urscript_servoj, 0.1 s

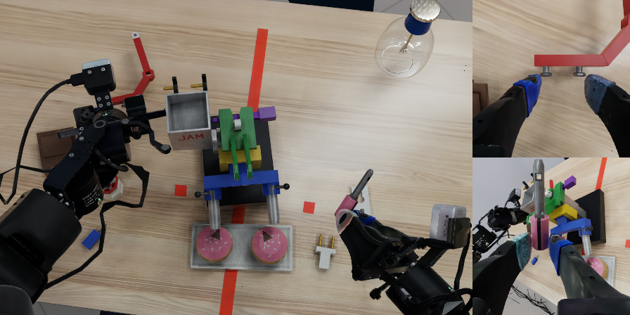R joints -33 12 32 124 83 20 -63, 221 -139 252, 70 64 -31, 24 -63 -74, 15. L joints -32 -23 44 54 -55 35 26, 404 220 50, 58 22 -79, 35 -94 0, 40. Camera 60 -25 895, 32 4 -95, 12 -99 0
servoj([-0.5833, 0.2062, 0.5610, 2.1613, 1.4482, 0.3564, -1.0963]) # right
rq_move(214) # right
servoj([-0.5558, -0.4053, 0.7649, 0.9487, -0.9639, 0.6100, 0.4483]) # left
rq_move(142) # left

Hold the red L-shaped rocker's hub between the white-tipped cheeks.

rq_move(255) # right
servoj([-0.4233, -0.5215, 0.7320, 1.1752, -0.9754, 0.6448, 0.4477]) # left
rq_move(182) # left
